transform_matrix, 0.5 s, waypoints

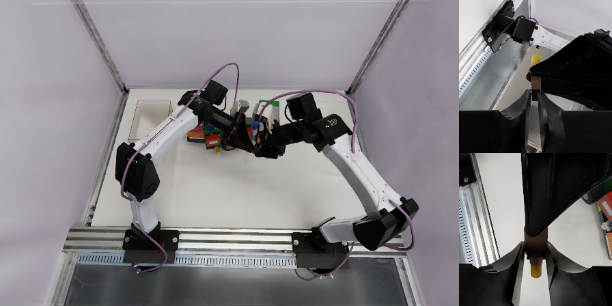R 228 -70 281, 13 79 -60, 96 -26 -13, 26. L 241 -44 281, -28 -87 -40, 2 -42 91, 9. Camera -173 12 956, 50 1 -87, 2 -100 -1
right matrix: 0.259 0.957 0.129 0.228 0.552 -0.257 0.793 -0.070 0.792 -0.134 -0.595 0.281; gripper: 0.026
left matrix: 0.960 0.021 -0.280 0.241 -0.246 -0.417 -0.875 -0.044 -0.135 0.909 -0.395 0.281; gripper: 0.009

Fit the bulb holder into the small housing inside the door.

right matrix: 0.258 0.957 0.132 0.229 0.555 -0.259 0.790 -0.070 0.791 -0.131 -0.598 0.281; gripper: 0.041
left matrix: 0.958 0.025 -0.287 0.242 -0.251 -0.413 -0.875 -0.045 -0.141 0.910 -0.389 0.281; gripper: 0.000
